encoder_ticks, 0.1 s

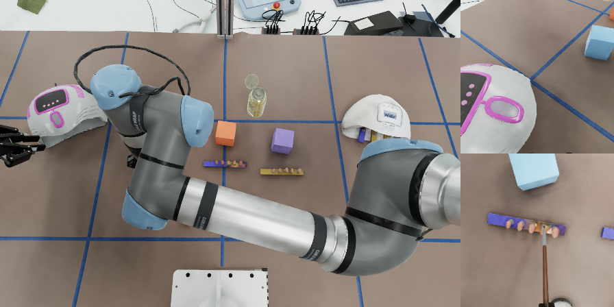R joints 26 -17 68 -104 116 61, 372 156 154, -18 -3 -98, 16 -99 0, 5. L joints -54 -81 -91 -174 -118 -21, 459 523 129, 39 -46 -80, -77 -64 0, 35. Camera 187 -15 796, 35 -2 -94, 0 -100 2
2340,1859,2821,865,3369,2737,5,1435,1128,1016,65,700,1813,35

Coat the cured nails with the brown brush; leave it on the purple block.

2325,1854,2841,854,3359,2748,0,1435,1128,1016,65,700,1813,34
